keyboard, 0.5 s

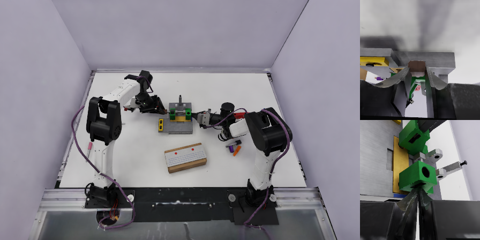R 72 789 498, -94 18 28, 9 -68 73, 0. L -90 802 531, 32 95 0, 0 0 100, 24. Camera 853, 1 86 51, 100 -1 0

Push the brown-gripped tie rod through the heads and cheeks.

L> d12 w1 x24
